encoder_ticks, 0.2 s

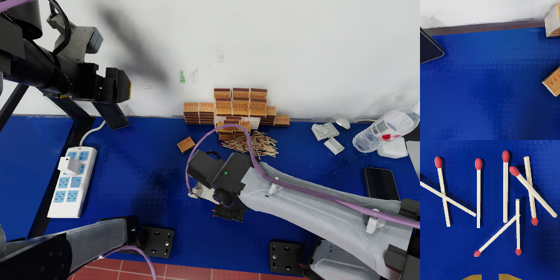R joints 61 87 52 -56 0 -17, 115 -24 49, -1 -1 -100, 98 -21 -1, 4. L joints 12 78 99 -84 7 12, 277 270 303, 47 -2 -88, -3 -100 0, 93. Camera 19 -5 628, 44 9 -89, 11 -99 -5
2739,3036,2644,1406,2046,1854,4,2186,2934,3171,1095,2124,2183,93

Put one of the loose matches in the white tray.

2703,2991,2609,1470,2049,1781,3,2186,2934,3171,1095,2124,2183,93
